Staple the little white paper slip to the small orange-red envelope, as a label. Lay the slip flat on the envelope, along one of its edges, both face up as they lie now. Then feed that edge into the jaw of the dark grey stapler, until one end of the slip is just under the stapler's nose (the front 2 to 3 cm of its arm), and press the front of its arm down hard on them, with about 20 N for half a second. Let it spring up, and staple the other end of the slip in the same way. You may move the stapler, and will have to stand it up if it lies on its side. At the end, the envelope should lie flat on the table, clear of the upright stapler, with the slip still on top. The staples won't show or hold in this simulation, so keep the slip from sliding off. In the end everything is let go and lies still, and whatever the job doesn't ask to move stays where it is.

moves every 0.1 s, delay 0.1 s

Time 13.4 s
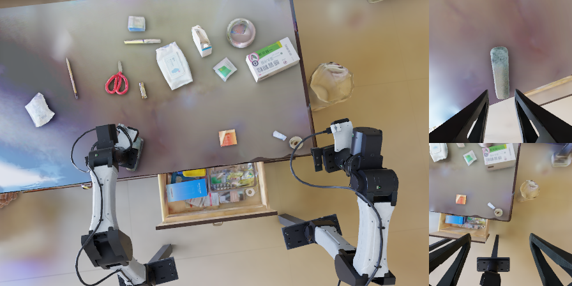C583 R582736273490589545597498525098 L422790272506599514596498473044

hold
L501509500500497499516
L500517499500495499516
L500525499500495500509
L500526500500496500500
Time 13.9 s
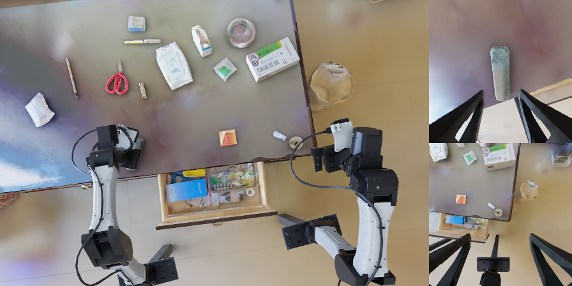C583 R582736273490589545597498525098 L422793271506599514597497476059

L499526503
L499527504
L499525503
L499523503
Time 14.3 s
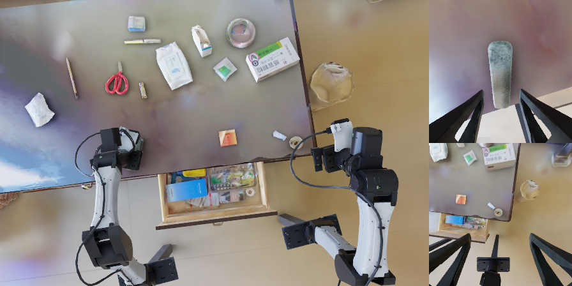C583 R582736273490589545597498525098 L422798271506599515598498478060

L499519502
L500518500
L500517498497500499500
L500517497496500499500
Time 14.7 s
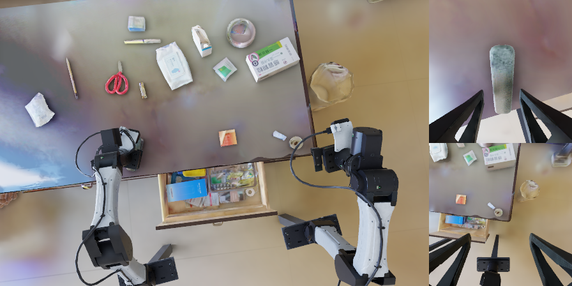C583 R582736273490589545597498525098 L422799272505598518598499478060

L500517497496500499500
L500517496496500499500
L500515496496500499500
L500510497
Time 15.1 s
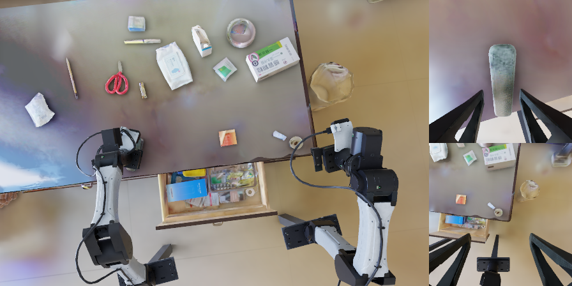C583 R582736273490589545597498525098 L422801272505598517598498478060

L500505499
hold
hold
hold
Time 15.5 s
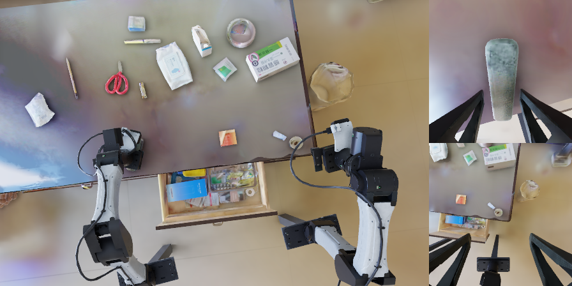C583 R582736273490589545597498525098 L422804272506599515598497478060

L499499500500500500465
L499499500500500500465
L499499500500500500482
L500499500500500500493
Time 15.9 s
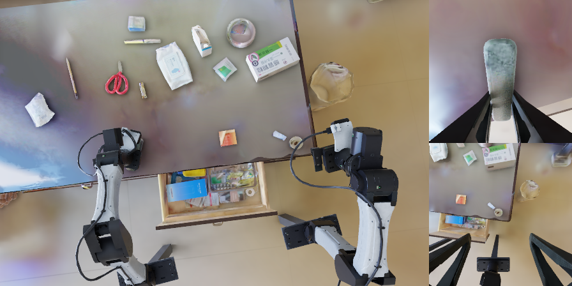C583 R582736273490589545597498525098 L422804272506599515598497478032

L500499500500500500493
L500499500500500500494
L499495500
L500490500
L504484501501503500490
L507478502501506500490
L515478502501513500504
L522479504502520501500
